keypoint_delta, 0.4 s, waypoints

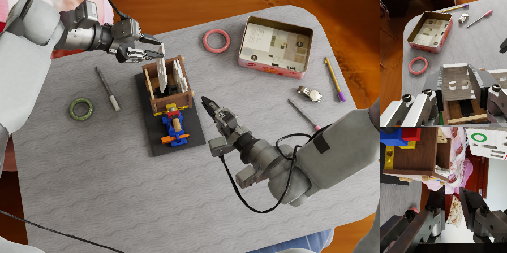R 38 1030 420, -59 25 77, -15 -97 20, 20. L -73 929 511, 73 66 17, 15 9 -98, 27. Camera 1254, 0 95 33, 100 0 0

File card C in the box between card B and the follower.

R500500500498495500499504498 L510529515510480535515487480
